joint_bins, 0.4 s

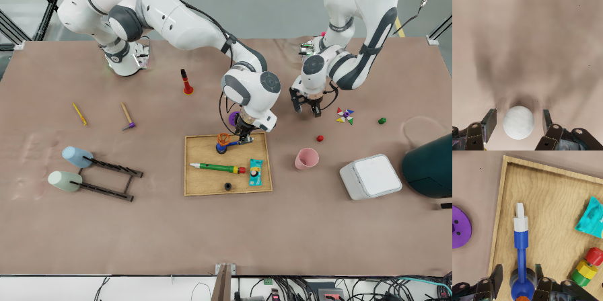R joints 59 58 -8 -52 -4 102 -49, 461 64 89, 7 -24 -97, 96 29 0, 41. L joints -21 4 -5 -162 37 149 22, 282 441 18, -6 37 -93, -99 -15 0, 57. Camera 829 28 933, -34 -2 -94, 0 100 -2

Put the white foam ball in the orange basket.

128 128 128 128 128 128 128 120 128 129 128 128 128 128 128 51
